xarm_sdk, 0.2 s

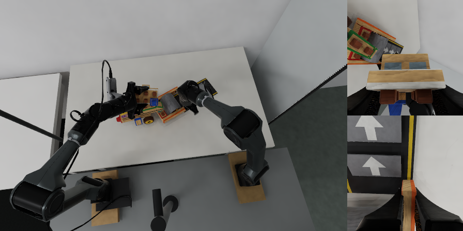R 338 -90 34, 2 2 -100, -89 -45 -3, 15. L 314 87 236, 53 -64 -56, 60 -18 78, 63. Camera -46 -5 908, 37 -2 -93, -9 -100 -2
right.set_servo_cartesian([338.2, -90.3, 33.5, -178.5, 0.7, -63.0])
right.set_gripper_position(140)
left.set_servo_cartesian([313.6, 87.1, 236.1, 125.7, 16.9, 51.7])
left.set_gripper_position(571)

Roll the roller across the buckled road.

right.set_servo_cartesian([338.1, -90.2, 33.5, -178.5, 0.7, -63.0])
right.set_gripper_position(0)
left.set_servo_cartesian([307.8, 83.1, 235.1, 126.0, 14.4, 49.2])
left.set_gripper_position(196)
